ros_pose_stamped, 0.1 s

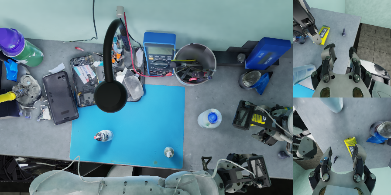R 299 -271 94, 1 25 -97, 94 -34 -8, 66. L 184 -251 98, 22 -82 -52, -96 -26 1, 41. Camera 290 1 890, 11 6 -99, 1 -100 -6
right_pose: {position: {x: 0.2995, y: -0.2712, z: 0.0939}, orientation: {x: -0.814, y: -0.567, z: -0.074, w: 0.100}}
right_gripper: {position: 0.0660}
left_pose: {position: {x: 0.1841, y: -0.2508, z: 0.0980}, orientation: {x: 0.694, y: -0.529, z: 0.387, w: 0.299}}
left_gripper: {position: 0.0412}

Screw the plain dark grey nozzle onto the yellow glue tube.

right_pose: {position: {x: 0.3045, y: -0.2812, z: 0.0890}, orientation: {x: -0.798, y: -0.588, z: -0.077, w: 0.104}}
left_pose: {position: {x: 0.1850, y: -0.2685, z: 0.0882}, orientation: {x: 0.695, y: -0.530, z: 0.384, w: 0.299}}
left_gripper: {position: 0.0406}
